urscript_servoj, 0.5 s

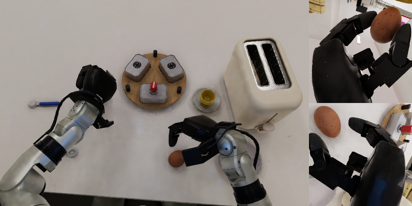R joints -7 -32 16 -18 -29 7 55, 227 -68 50, -42 31 -85, 71 70 -10, 55, tips 2 51 133, 0 116 129, -40 44 61. L joints -30 47 -45 4 85 9 -12, 401 197 84, 51 59 -63, -76 65 -1, 38, tips -4 -63 132, -5 -108 134, -41 -42 56. Camera 50 -8 677, 45 3 -89, 6 -100 0
servoj([-0.1213, -0.5565, 0.2763, -0.3177, -0.5051, 0.1230, 0.9662]) # right
rq_move(105) # right
set_thumb([0.002, 0.051, 0.133]) # right
set_index([0.000, 0.116, 0.129]) # right
set_middle([-0.040, 0.044, 0.061]) # right
servoj([-0.5260, 0.8159, -0.7857, 0.0777, 1.4783, 0.1654, -0.2080]) # left
rq_move(153) # left
set_thumb([-0.004, -0.063, 0.132]) # left
set_index([-0.005, -0.108, 0.134]) # left
set_middle([-0.041, -0.042, 0.056]) # left

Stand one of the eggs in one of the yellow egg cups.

rq_move(85) # right
servoj([-0.4907, 0.7849, -0.7965, 0.1111, 1.4934, 0.1918, -0.1672]) # left
rq_move(255) # left
